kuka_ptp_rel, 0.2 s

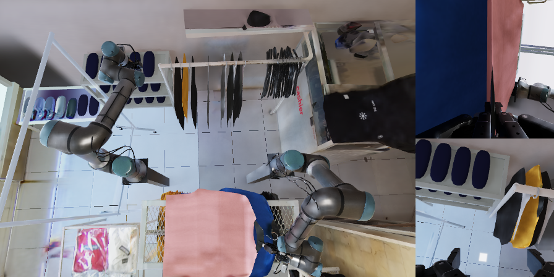R joints 253 -85 100 -117 -90 155, -584 -440 260, -20 6 -98, -14 99 9, 88. L joints 79 -59 113 -116 -153 201, 456 285 74, -37 -84 -40, -1 -42 91, 7. Camera 200 -12 1492, -26 1 -96, 4 100 0

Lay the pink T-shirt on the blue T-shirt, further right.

L: PTP_REL {A1 0.11, A2 0.21, A3 -0.01, A4 -0.01, A5 0.05, A6 0.22}
L: GRIP(0.2)
